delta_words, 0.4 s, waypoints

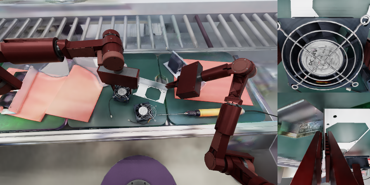R 157 532 328, -61 76 21, -33 0 -95, 2. L -80 524 299, -1 100 1, 98 1 -20, 80. Base. Head 0 62. Camera 584, 0 88 48, 100 0 0

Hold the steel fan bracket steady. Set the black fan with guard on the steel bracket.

R right 0 close 2 L right 35 up 1 away 49 cw 7 close 12 B500500500 E500500
